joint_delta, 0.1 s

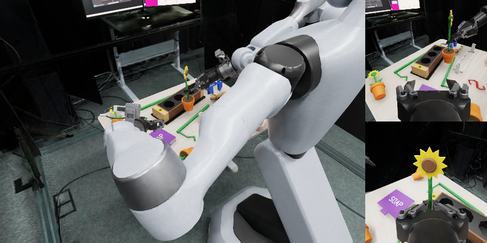R joints -155 -56 93 110 89 -6 21, 486 100 203, 51 65 -57, 80 -60 3, 8. L joints 141 -18 -78 -108 -56 -5 32, 389 330 211, 60 -62 -51, -72 -69 0, 77. Camera -252 611 825, 62 -41 -67, -56 -83 -1

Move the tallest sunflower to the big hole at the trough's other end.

R495459500472536530554492 L485494511499504506506501
